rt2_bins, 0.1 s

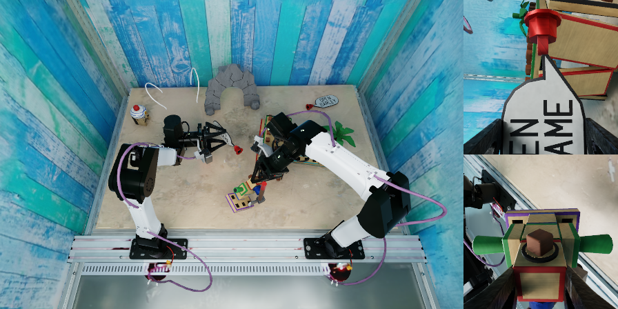R 179 -37 194, -27 61 -75, 36 -66 -66, 31. L 364 77 164, 10 -99 -5, -12 3 -99, 63. Camera -152 25 943, 49 2 -87, 0 -100 -2

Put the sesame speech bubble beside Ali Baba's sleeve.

0 128 128 128 128 128 128 255 122 125 129 127 124 125 192
